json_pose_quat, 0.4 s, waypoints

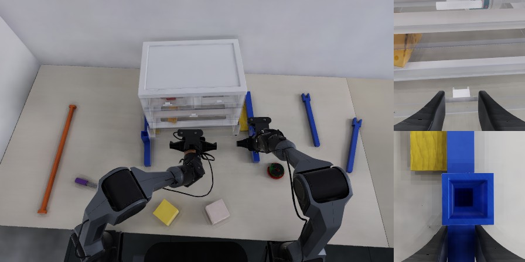R 383 -210 22, 34 4 -94, 9 -100 -1, 22. L 385 23 71, 82 2 -58, 3 -100 1, 29. Camera 10 -6 937, 41 2 -91, 5 -100 0
{"right": {"position": [0.383, -0.210, 0.022], "rotation": [0.011, -0.984, -0.042, -0.174], "gripper": 0.022}, "left": {"position": [0.385, 0.023, 0.071], "rotation": [0.003, -0.888, -0.013, -0.460], "gripper": 0.029}}

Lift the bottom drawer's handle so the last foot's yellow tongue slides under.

{"right": {"position": [0.382, -0.169, 0.020], "rotation": [0.009, -0.984, -0.042, -0.173], "gripper": 0.000}, "left": {"position": [0.394, 0.024, 0.099], "rotation": [0.008, -0.867, -0.015, -0.498], "gripper": 0.000}}
